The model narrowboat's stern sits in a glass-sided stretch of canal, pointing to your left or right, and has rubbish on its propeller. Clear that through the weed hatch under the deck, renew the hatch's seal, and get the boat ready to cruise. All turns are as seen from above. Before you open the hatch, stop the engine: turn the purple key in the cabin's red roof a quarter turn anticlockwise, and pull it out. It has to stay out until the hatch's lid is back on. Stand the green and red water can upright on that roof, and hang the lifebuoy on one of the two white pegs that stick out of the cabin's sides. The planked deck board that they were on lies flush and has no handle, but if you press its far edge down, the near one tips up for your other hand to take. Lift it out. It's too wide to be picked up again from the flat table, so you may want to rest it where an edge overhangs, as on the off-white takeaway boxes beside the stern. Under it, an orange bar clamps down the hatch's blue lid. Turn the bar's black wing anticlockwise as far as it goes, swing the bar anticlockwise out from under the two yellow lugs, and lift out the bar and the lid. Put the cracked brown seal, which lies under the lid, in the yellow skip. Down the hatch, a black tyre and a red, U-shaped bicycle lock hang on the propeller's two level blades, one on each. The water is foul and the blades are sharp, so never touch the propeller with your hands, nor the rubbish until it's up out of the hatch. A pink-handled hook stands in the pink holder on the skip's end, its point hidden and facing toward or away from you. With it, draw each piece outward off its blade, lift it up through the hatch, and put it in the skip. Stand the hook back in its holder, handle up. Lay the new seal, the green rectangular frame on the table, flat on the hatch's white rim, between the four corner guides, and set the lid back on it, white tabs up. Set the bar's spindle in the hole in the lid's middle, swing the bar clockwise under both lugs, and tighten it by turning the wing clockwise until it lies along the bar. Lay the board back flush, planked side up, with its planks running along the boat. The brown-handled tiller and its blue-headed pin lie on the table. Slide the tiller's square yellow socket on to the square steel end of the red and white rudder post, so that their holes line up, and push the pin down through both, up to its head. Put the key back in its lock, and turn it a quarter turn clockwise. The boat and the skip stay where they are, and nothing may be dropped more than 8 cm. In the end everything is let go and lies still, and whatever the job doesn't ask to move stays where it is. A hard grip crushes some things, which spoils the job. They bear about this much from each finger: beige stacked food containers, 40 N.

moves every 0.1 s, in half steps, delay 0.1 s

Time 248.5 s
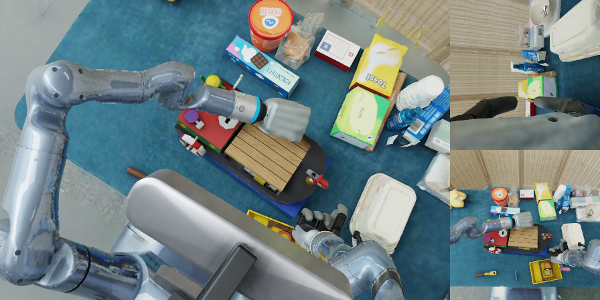C580 R564716252572533561484594469023e564610194 L532727301496600493594501465000e436643299

R547494486503504498500 L499466494
R558494484503498498500 L494454490
R574494476503498498500 L494444490
R547494486 L499464494
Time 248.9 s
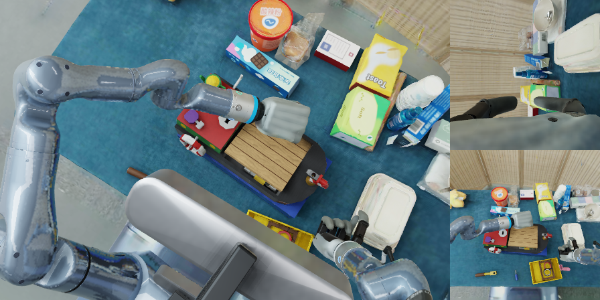C580 R575716249571531563485594470023e567610186 L530720300496600492594501465000e433638298

R546494487503504498500 L502484496
R552494485503498498500 L504496495
R560496480 L505494497
R546496484504502500500 L505494497
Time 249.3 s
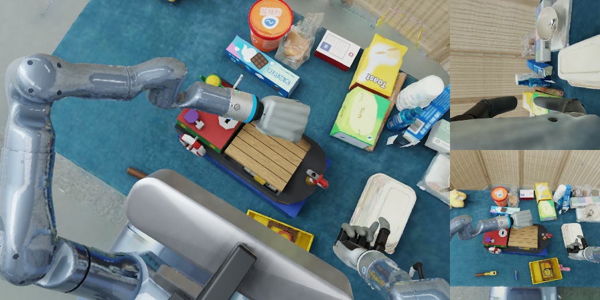C580 R584715246571530564486595472023e570610180 L530719299496600493594501465000e432636298

R527496491 L505494497
R524496493 L503496498
R526496496 L503496498
R526498493
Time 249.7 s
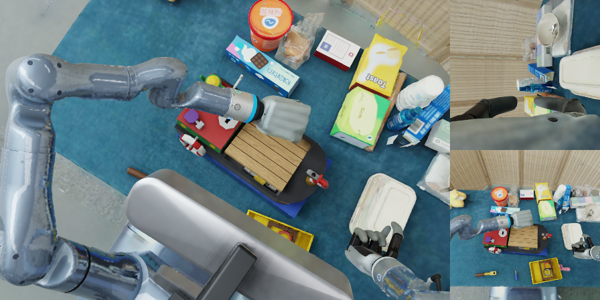C580 R590715244571529565486595473023e571611176 L530718299497600492594500465000e432636298

R519498493501500497500
R515498493
R516496495e505506485
R519496496e507508484
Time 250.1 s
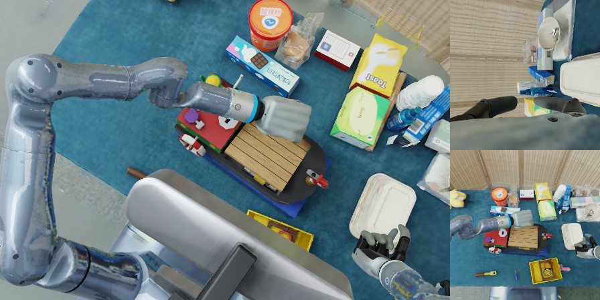C580 R592715243570528565487595473023e572612175 L531718299497600492594500465000e432636298

R516498495
R511500496
R506498499
hold
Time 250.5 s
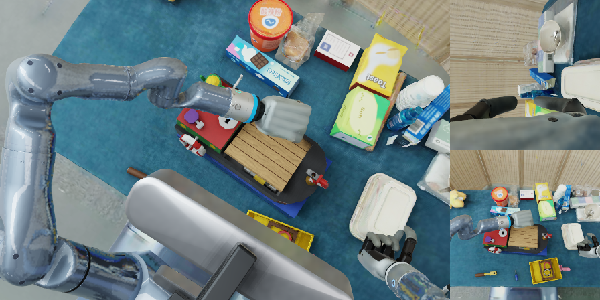C580 R594715242571528565487595473023e572613173 L531718299497600492594500465000e433636298

hold
hold
R473494509 L507524503
R446490519498504501500 L512546504
R451490523 L507544500
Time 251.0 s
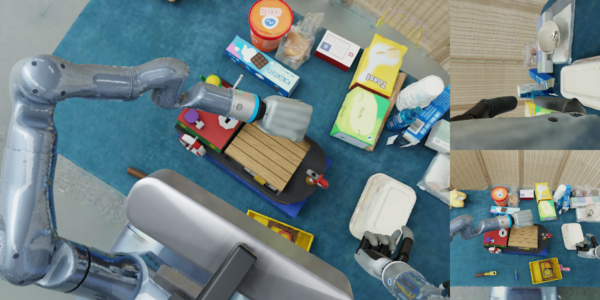C580 R589714244572529563485595473023e571612175 L532722300497600493594500465000e434639298

R452490522497498499500 L503534498
R440490520496502500500 L501532502
R429488526 L498534501
R434490526498500501500 L500528500
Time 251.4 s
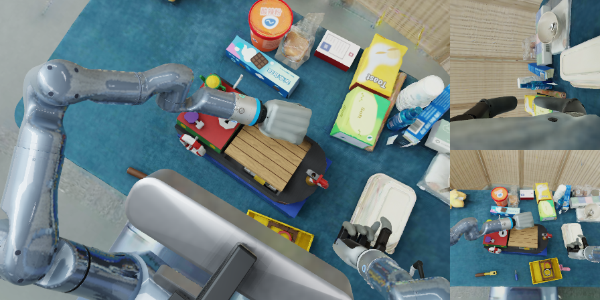C580 R578712248573530561484595472023e568609182 L533729300497600492594500465000e435645299

R433490524 L499522498
R431488525496500500500 L500520500
R433488524 L498512501
R430488528497500502500e485506544 L498506501
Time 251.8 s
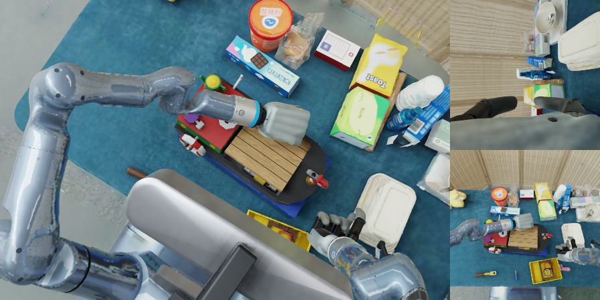C580 R565710253574532558482594470023e565608190 L533732300497600492594500465000e436648299

R432490527497502502500e485508544
R432490527
R429490526497500499500 L499504498
R432490527498502501500 L499504498
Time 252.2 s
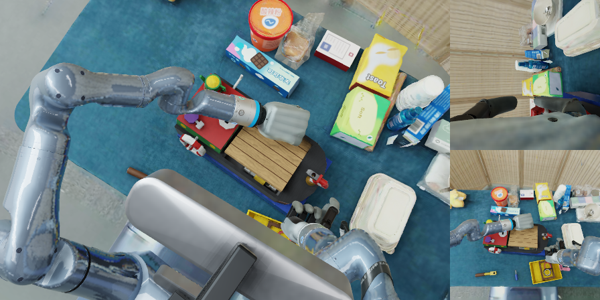C580 R551708258576535555480593469023e560609199 L533732300497600492594500465000e436648299

R429496526497502502500
R428502524
R430504523497502502500
R433510524
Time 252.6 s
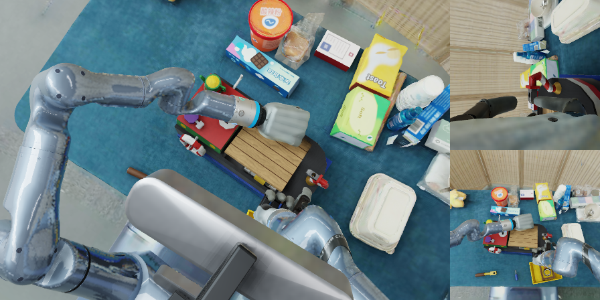C580 R537708263577537553478592467023e552611209 L533732300497600492594500465000e436648299

R431516525497502502500
R433518521496502500500e460530550
R440526520496504500500e461534547
R444530520
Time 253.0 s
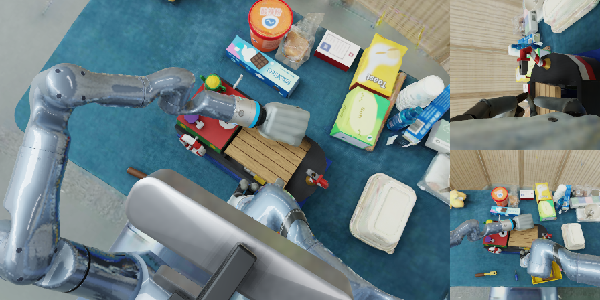C580 R524712267578539549476591466023e544615218 L533732300497600492594500465000e436648299

R454526516498500501500
R463520513
R479512508500502500500
R484512505
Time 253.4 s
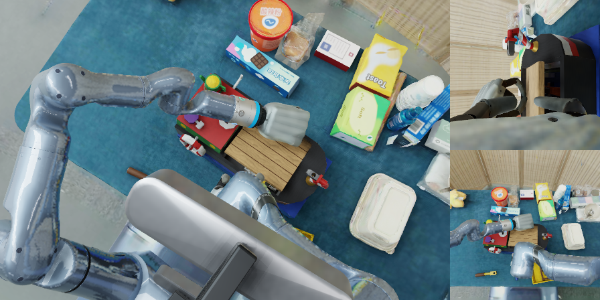C580 R516716270578540548475590465023e538620223 L533733300497600492594500465000e436648299

R484512508500502500500
R484512508
R487510506
R489508504497500499500
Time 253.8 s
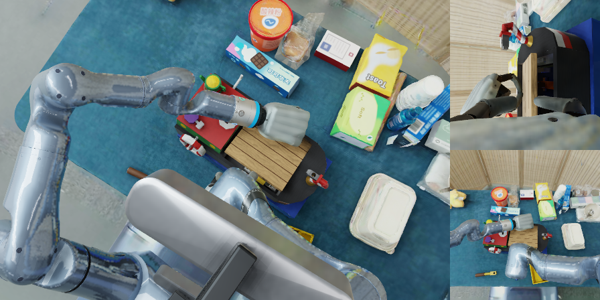C580 R514718271578541547474590465023e535622225 L533733300497600492594500465000e436648299

R490506506
R488506503
R486508504
R492504502
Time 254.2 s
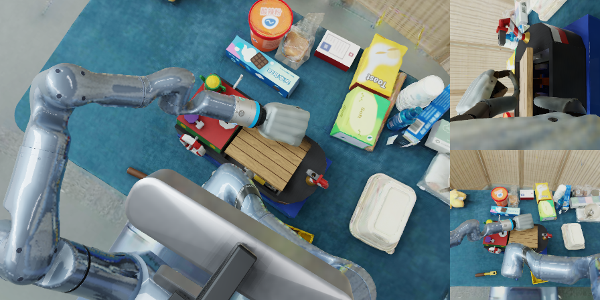C580 R511720272578541547475590464023e533623226 L533733300497600492594500465000e436648299

hold
hold
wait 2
R507504512500502500496
R515510521
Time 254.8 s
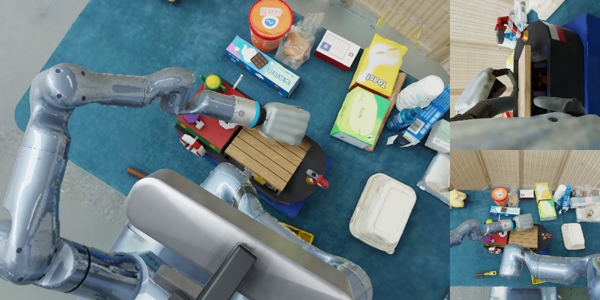C580 R511720273578541547474590464023e533624227 L533733300497600492594500465000e436648299

R518512517
R516510511
R513508511
R512508509
